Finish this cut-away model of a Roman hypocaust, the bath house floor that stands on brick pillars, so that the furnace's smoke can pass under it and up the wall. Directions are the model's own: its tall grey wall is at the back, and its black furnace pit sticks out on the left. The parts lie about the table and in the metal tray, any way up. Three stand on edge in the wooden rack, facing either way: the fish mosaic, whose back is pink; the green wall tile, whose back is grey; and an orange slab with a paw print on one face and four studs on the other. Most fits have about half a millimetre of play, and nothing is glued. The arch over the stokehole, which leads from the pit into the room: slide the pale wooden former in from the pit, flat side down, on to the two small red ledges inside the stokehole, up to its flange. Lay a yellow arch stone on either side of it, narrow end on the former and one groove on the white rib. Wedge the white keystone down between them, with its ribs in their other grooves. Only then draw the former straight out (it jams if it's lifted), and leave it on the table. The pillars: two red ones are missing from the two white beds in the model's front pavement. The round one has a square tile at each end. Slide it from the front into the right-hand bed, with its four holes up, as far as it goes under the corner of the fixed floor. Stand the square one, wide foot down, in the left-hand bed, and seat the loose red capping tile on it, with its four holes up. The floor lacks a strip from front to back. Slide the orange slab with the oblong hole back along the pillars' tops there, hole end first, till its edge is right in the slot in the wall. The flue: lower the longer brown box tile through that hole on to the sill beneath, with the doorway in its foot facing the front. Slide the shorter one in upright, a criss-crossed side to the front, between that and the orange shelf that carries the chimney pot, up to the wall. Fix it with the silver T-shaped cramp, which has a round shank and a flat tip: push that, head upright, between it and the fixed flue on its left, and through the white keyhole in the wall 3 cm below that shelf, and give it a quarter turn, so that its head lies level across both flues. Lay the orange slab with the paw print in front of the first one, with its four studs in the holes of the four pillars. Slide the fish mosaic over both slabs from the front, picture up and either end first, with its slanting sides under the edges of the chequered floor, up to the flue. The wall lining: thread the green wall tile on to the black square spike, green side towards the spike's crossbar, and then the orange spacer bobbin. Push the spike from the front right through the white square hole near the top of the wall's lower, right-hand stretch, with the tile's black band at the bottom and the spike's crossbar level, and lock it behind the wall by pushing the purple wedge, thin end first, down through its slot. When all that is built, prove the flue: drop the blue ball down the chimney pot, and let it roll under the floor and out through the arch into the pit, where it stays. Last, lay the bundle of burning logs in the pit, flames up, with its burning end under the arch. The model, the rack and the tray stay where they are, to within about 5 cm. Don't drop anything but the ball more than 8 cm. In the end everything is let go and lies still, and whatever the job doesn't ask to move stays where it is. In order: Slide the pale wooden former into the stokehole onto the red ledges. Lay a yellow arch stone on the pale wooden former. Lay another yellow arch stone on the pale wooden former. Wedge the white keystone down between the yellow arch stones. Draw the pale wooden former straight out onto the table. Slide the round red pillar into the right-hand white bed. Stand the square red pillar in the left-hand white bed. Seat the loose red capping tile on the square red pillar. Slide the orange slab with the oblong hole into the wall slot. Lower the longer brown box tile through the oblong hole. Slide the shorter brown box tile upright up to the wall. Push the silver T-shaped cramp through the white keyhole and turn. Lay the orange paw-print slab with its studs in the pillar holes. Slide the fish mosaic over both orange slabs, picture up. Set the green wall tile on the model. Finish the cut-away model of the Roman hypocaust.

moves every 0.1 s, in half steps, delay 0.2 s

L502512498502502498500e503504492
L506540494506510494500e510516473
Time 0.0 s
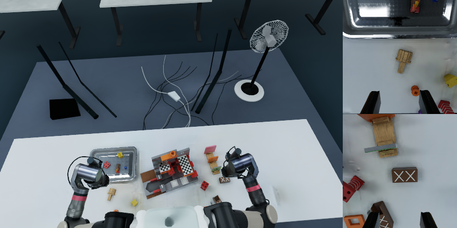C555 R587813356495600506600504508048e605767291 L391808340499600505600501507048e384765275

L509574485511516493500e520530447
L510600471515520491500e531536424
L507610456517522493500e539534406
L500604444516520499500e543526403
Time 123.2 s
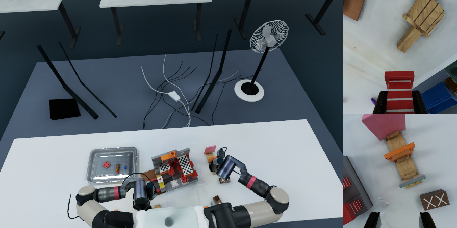C555 R569813368498594534598508484046e615743300 L457831309496597475569484429026e397760312

L574448563515576487490e567462577
L568446557515576491490e571456571
L565446551514574495490e570452563
L557448542514570499490e568450553
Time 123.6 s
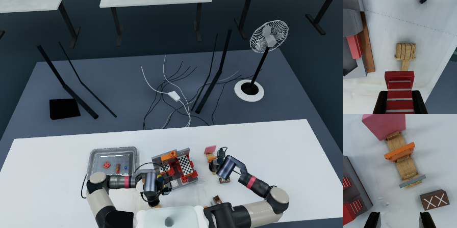C555 R569813368498594534598508484046e615743300 L471821322495599487519488403026e410754326

L550452534512564501490e563450545
L542458527510554503490e554452534
L533466520510544505490e546460525
L523474514508532505490e535470516
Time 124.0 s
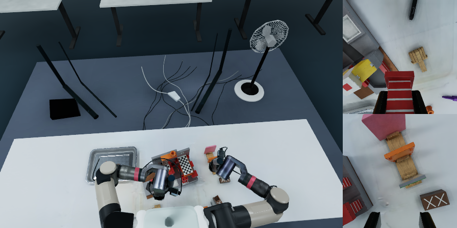C555 R569813368498594534598508484046e615743300 L482811330492600498473496404026e422745335

L514486507504518502490e519482509
L506496502500508500490e508492503
hold
hold
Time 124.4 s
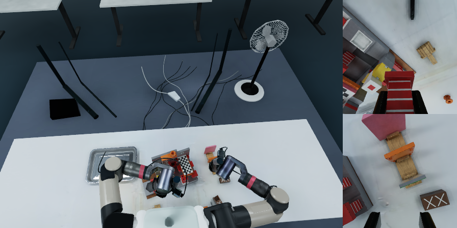C555 R569813368498594534598508484046e615743300 L485807332491600503459499409026e427740338

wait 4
L504506502502504502490e508500501
L517526511504516502490e524504504
L534550524506532504490e544508505
L544568535510544507490e562510504
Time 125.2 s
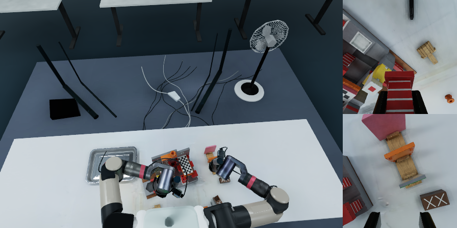C555 R569813368498594534598508484046e615743300 L487810333490599505454500411026e430740339

L545578545513556511490e574508503
L542580555517562515490e578508499
L538574561521562517490e577508495
L530560560523558518490e567506493
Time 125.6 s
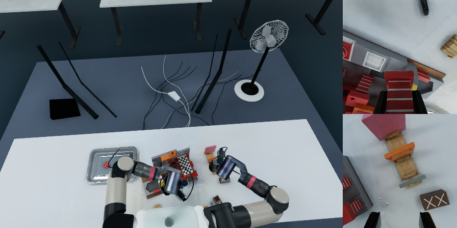C555 R569813368498594534598508484046e615743300 L496825342487598518423502436026e442742339

L522542552519548515490e553504492
L516524533511530511490e532502494
L507508513506512504490e514502497
hold
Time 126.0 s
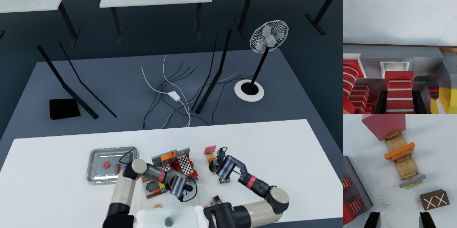C555 R569813368498594534598508484046e615743300 L501834352486593534406499465026e453743338

hold
hold
hold
L502500500508500497490
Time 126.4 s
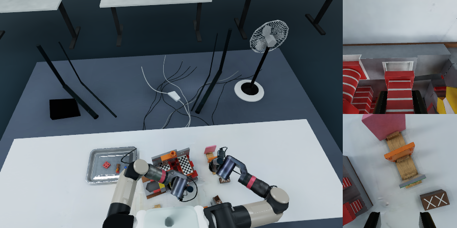C555 R569813368498594534598508484046e615743300 L501834353486593535406499466026e454743338

L502500500515500491490
L502502496517502491490
L500502496517502491490e476534494
L500508494508502495490e477542490
L499514492
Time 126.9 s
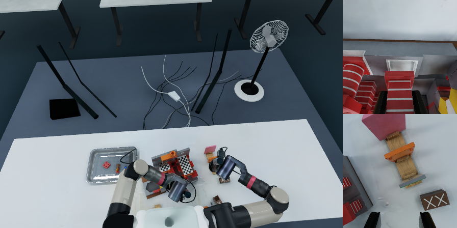C555 R569813368498594534598508484046e615743300 L502834353493588547406509468026e453745337

L500508498
L502508502
L502510500e491528491
L500510498e487530489
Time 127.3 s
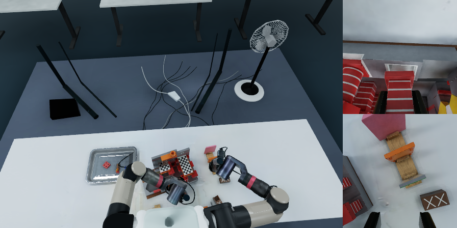C555 R569813368498594534598508484046e615743300 L501836353493588547406510468026e450750336

L496508494
L498502496
L498500494
L498500494
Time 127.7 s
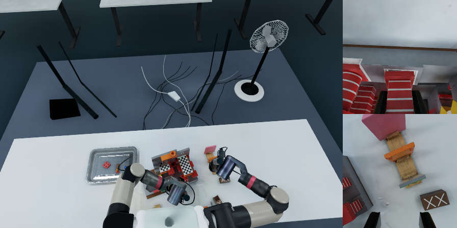C555 R569813368498594534598508484046e615743300 L501837352493588547406510468026e449753335

L496500494e490514495
L496502494e490516493
L500504496494498502490
L500506498490500503490
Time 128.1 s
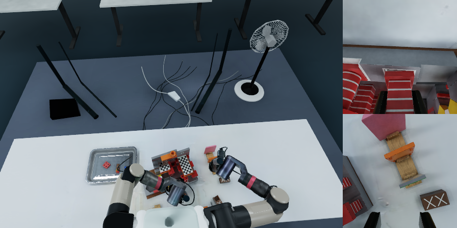C555 R569813368498594534598508484046e615743300 L501837352493588548406510468026e448754335

L500506498490500505490
L500506498492500503490
L500506498492498503490
L500506498490498503490
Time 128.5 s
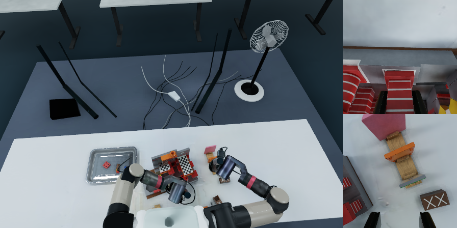C555 R569813368498594534598508484046e615743300 L501837352491590543406506468026e449754335

L500506498490500505490e516484505
L500508498490500505490e518480505
L500506498494500504490
L500506498
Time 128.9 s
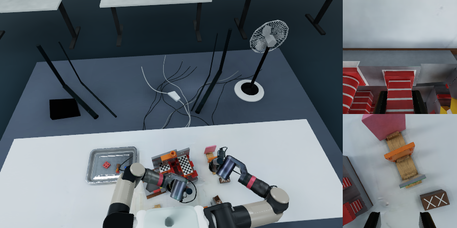C555 R569813368498594534598508484046e615743300 L501838352488592537406501467026e450752335

L502504500
L502504498
hold
Le504492502
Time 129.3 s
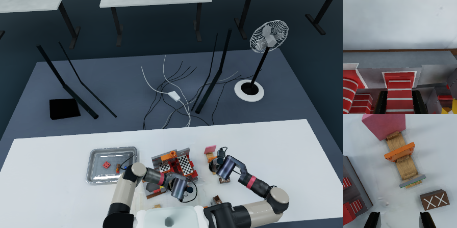C555 R569813368498594534598508484046e615743300 L501839353487592536406500466026e452751335

Le504492502
hold
hold
hold
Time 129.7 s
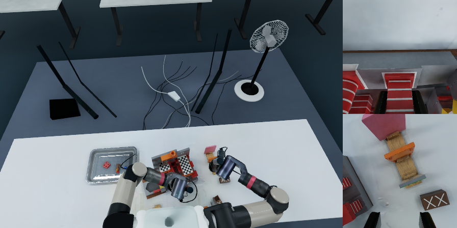C555 R569813368498594534598508484046e615743300 L501839353487592536406500466026e452750335

L500500500500500500514
L500500500500500500507
L500500500500500500506
hold
hold
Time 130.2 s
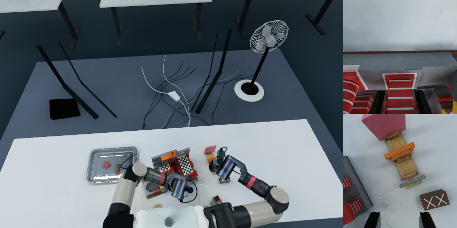C555 R569813368498594534598508484046e615743300 L501839352487593536406500466033e452750336

hold
L503464488
L508430474
L511448485
L504482496
hold
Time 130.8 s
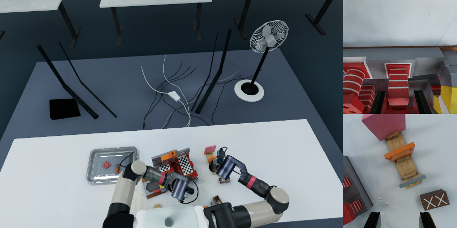C555 R569813368498594534598508484046e615743300 L503830349488593536406500467033e452747337

hold
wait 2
L504492502500496498500e498500500
L518476507501488490500e496498502
L533452514503474480500e492496503
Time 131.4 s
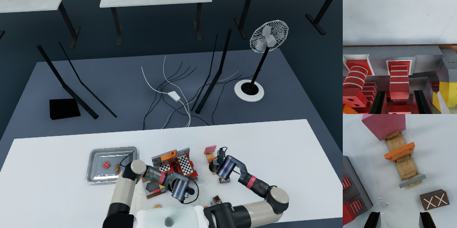C555 R569813368498594534598508484046e615743300 L503829349487592536406500466033e452746337

L543426521504462472500e490494503
L546406529502456466500e486492505
L542390537503450460500e482490505
L533380542503446458500e480490505
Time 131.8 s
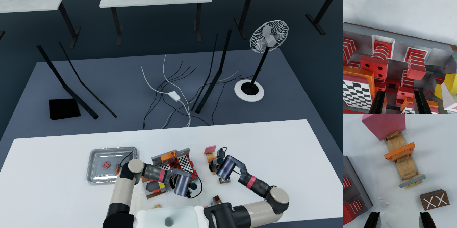C555 R569813368498594534598508484046e615743300 L511815353496593536419518444033e450744338

L521378544501446458500e480490505
L509380545501446460500e480490505
L497390542499450464500e480492505
L492406535498460468500e482494503
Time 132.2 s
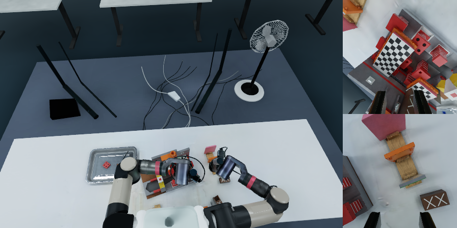C555 R569813368498594534598508484046e615743300 L515790362508592538456538418033e446742339

L488428525500468476500e484496501
L491458513499480486500e492498501
L496484506500494494500e496500500
hold
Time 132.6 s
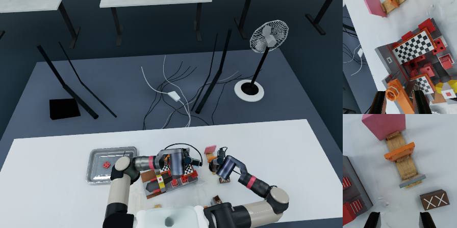C555 R569813368498594534598508484046e615743300 L513775368515590540483543411033e443741339

hold
hold
hold
L499502508498496496500e500504500
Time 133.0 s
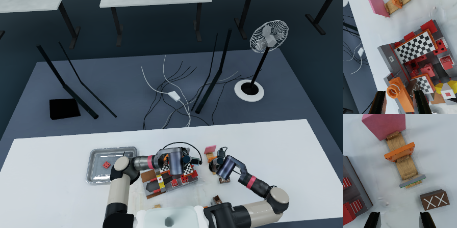C555 R569813368498594534598508484046e615743300 L513775368516590540484543411033e442742339

L496502524497482486500e494514496
L487504549496462474500e484530493
L473510574493442463500e477544486
L449520597489426455500e471556480
L416536612487412451500e462566471
